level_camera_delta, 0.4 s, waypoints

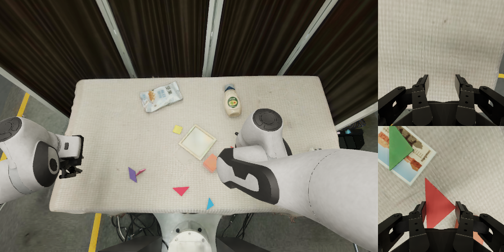R 182 783 214, 0 100 -1, -57 0 -82, 45. L -415 756 183, 0 100 0, 10 0 -99, 42. Camera 866, -1 92 40, 100 1 0

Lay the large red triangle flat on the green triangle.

R588520506501506500460 L500500500500500500499
